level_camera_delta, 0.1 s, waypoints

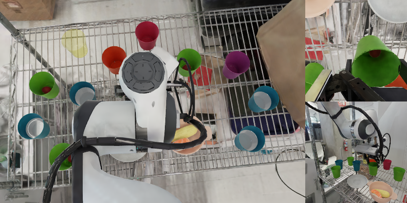R -24 748 225, -3 98 20, -100 -1 -9, 74. Camera 855, 0 97 26, 100 0 0

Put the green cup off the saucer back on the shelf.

R511496527498500499459
